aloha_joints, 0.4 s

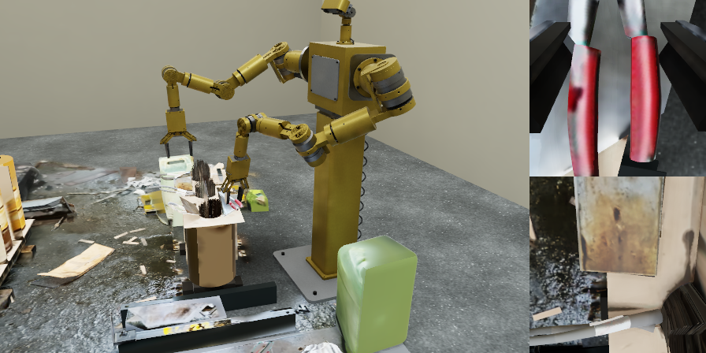R joints -33 76 98 -51 -5 113 96, 564 -371 510, -5 -7 -100, -99 15 4, 90. L joints 29 106 -17 -43 -57 67 13, 400 -76 394, 3 -35 -93, -99 -11 1, 45. Camera 896 1678 1161, -32 -88 -34, -94 34 0
[0.514, 1.859, -0.301, -0.755, -0.997, 1.164, 0.220, 0.49, -0.577, 1.324, 1.718, -0.898, -0.091, 1.964, 1.673, 0.99]

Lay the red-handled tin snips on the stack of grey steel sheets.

[0.512, 1.856, -0.302, -0.754, -0.998, 1.166, 0.229, 0.61, -0.577, 1.324, 1.718, -0.898, -0.091, 1.964, 1.673, 1.00]
